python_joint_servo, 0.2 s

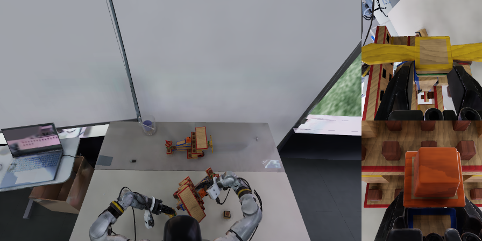R joints -81 -66 97 29 55 -67 65, 274 -86 154, -11 83 -55, 66 47 59, 31. L joints -71 82 -61 -15 46 -63 13, 187 51 159, -12 -83 -54, 42 45 -79, 31. Camera -67 -1 1086, 65 -1 -76, -3 -100 -2
right.servo_j([-1.415, -1.154, 1.698, 0.513, 0.961, -1.168, 1.126])
right.gripper.move(0.031)
left.servo_j([-1.237, 1.431, -1.057, -0.260, 0.806, -1.108, 0.231])
left.gripper.move(0.031)

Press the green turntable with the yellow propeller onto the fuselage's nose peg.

right.gripper.move(0.000)
left.servo_j([-1.237, 1.421, -1.058, -0.256, 0.785, -1.101, 0.226])
left.gripper.move(0.000)
